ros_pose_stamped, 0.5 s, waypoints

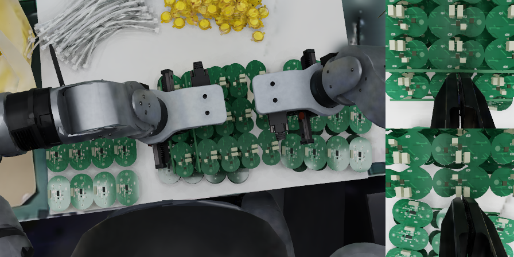R 221 -130 53, -3 41 -91, 100 7 -1, 0. L 207 -4 54, 3 -40 -92, -100 -9 1, 0. Camera 100 -2 726, 15 -1 -99, -6 -100 0
right_pose: {position: {x: 0.2207, y: -0.1302, z: 0.0533}, orientation: {x: -0.667, y: -0.715, z: -0.141, w: 0.156}}
right_gripper: {position: 0.0000}
left_pose: {position: {x: 0.2073, y: -0.0037, z: 0.0539}, orientation: {x: 0.724, y: -0.659, z: 0.150, w: 0.140}}
left_gripper: {position: 0.0000}

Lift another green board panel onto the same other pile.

right_pose: {position: {x: 0.2214, y: -0.0931, z: 0.0534}, orientation: {x: -0.658, y: -0.721, z: -0.147, w: 0.160}}
left_pose: {position: {x: 0.2075, y: 0.0277, z: 0.0519}, orientation: {x: 0.720, y: -0.661, z: 0.155, w: 0.144}}
